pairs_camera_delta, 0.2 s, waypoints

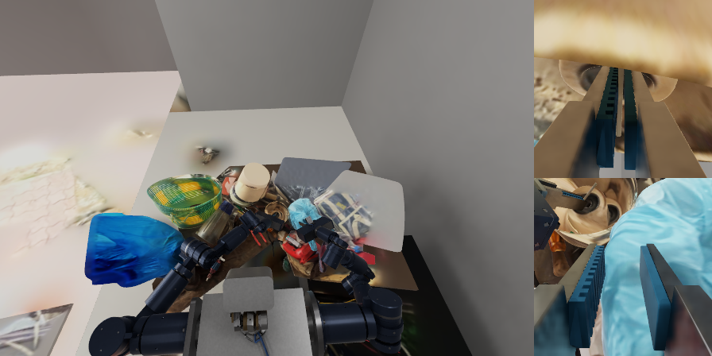R 187 234 1114, -33 -6 94, 89 -37 28, 19. L 47 233 1291, 29 -3 96, -91 -33 26, 4. Camera 1249, 0 -62 -79

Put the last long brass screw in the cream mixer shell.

R: position x=-2 y=+1 z=+1 rotation rx=-0.2 ry=-0.1 rz=-0.4 grip=-1 | L: position x=+1 y=+5 z=+3 rotation rx=-0.6 ry=+0.0 rz=-0.2 grip=-4
